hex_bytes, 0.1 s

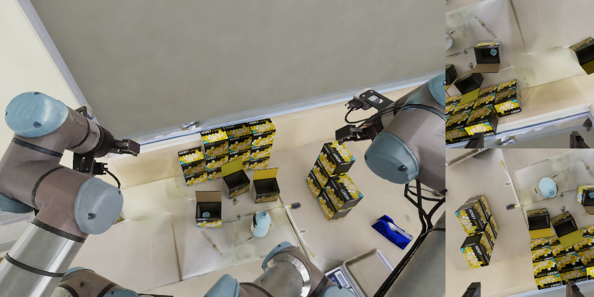R 365 481 439, 3 88 48, -100 0 6, 87. L -303 515 432, 2 88 47, -100 1 3, 87. Camera 1339, -1 76 65, 100 1 0

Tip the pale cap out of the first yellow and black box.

80080080080080080000786F7A89457FA7DC7FB118
